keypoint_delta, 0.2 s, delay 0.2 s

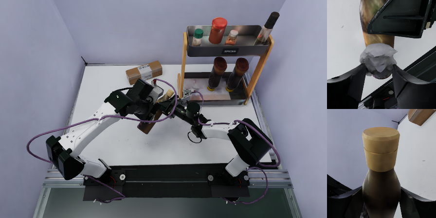R -21 764 469, -78 6 62, 25 94 22, 58. L -70 736 403, 36 83 42, 76 0 -65, 49. Camera 949, 0 86 51, 100 0 0

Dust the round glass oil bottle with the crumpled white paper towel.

R503496505515530515494455498 L460526455459509513524510458
